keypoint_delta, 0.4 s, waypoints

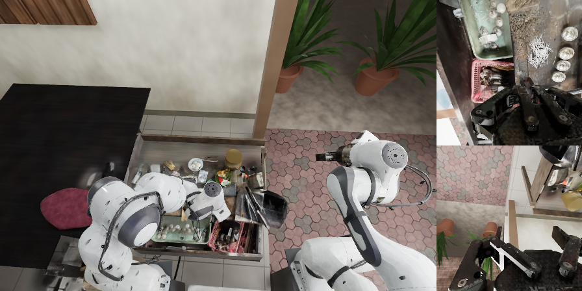R 426 834 474, -5 87 49, -100 -1 -8, 88. L -39 1221 355, 1 100 1, 19 -1 98, 10. Camera 1240, -2 84 54, 100 2 0

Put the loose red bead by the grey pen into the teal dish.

L500504500500500504499500495
